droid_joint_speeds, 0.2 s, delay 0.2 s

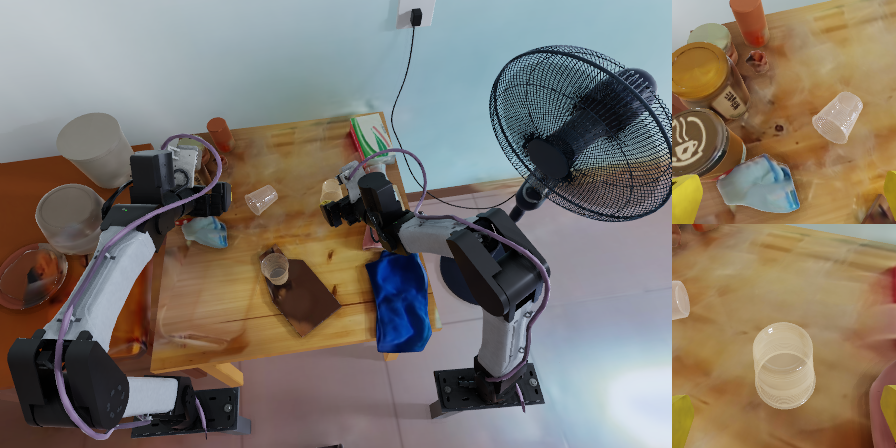R joints 30 111 58 23 1 0, 444 -50 72, 75 43 -50, 50 -87 0, 94. L joints -6 82 66 -28 2 2, 405 257 192, 72 -12 -69, -16 -99 1, 94. Camera -99 -6 903, 49 -2 -87, -7 -100 -2

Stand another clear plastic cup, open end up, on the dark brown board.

[-0.01, 0.45, 0.39, 0.05, -0.01, 0.00, 0.00, 0.00, 0.00, 0.00, 0.00, 0.00, 0.00, 0.00]
